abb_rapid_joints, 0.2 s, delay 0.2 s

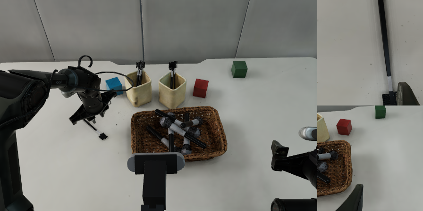R joints 0 -1 -30 -2 64 3, 108 -320 288, 86 -4 -51, -7 -100 -5, 101. L joints -21 114 -69 15 36 -73, 389 190 72, 24 5 -97, 62 -78 11, 26. Camera -240 -1 834, 66 -2 -75, -3 -100 0
T_ROB_R: MoveAbsJ [-0.2,-1.0,-29.7,-2.1,63.5,3.1], vmax, fine, tool0;
T_ROB_R: g_MoveTo 100.9;
T_ROB_L: MoveAbsJ [-21.1,114.4,-68.8,14.6,36.0,-72.6], vmax, fine, tool0;
T_ROB_L: g_MoveTo 26.4;

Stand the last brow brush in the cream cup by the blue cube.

T_ROB_L: MoveAbsJ [-21.7,116.6,-71.8,14.3,43.2,-76.9], vmax, fine, tool0;
T_ROB_L: g_MoveTo 25.4;
